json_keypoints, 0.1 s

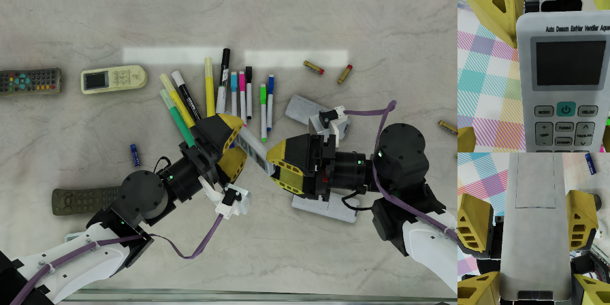R 268 -63 165, 12 98 -15, -33 -10 -94, 44. L 311 -9 160, 61 -79 -9, -29 -11 -95, 81. Camera 151 -1 847, 20 1 -98, 0 -100 -1
{"right": {"points": [253.4, -181.3, 183.0, 278.1, -60.2, 195.4, 256.9, -66.7, 135.3]}, "left": {"points": [237.8, 85.8, 171.1, 296.5, -14.3, 112.2, 325.6, -2.9, 208.0]}}

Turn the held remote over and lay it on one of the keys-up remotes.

{"right": {"points": [253.4, -181.3, 183.2, 276.5, -60.7, 190.8, 258.7, -66.1, 140.3]}, "left": {"points": [240.2, 84.0, 163.1, 297.0, -15.0, 100.6, 329.0, -5.4, 196.0]}}
